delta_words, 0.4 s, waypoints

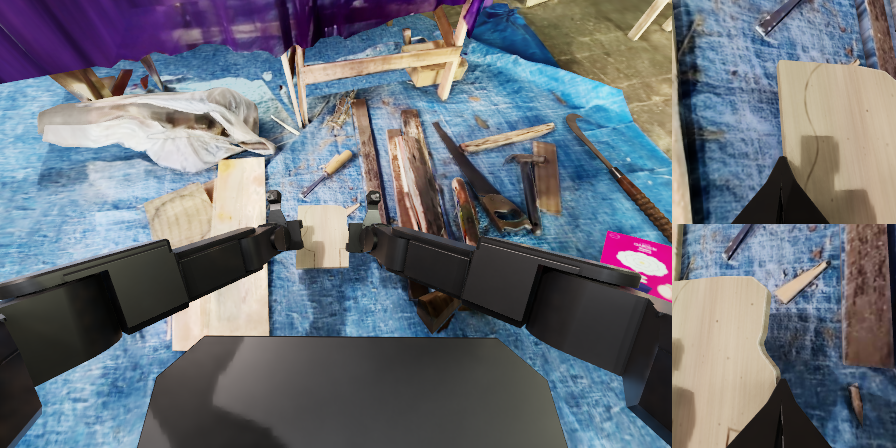R 52 668 351, -28 82 50, 96 28 9, 0. L -106 669 358, 24 80 54, 96 -27 -3, 0. Base. Camera 769, 0 87 50, 100 0 0

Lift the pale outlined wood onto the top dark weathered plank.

L tipaway 0 B500481500
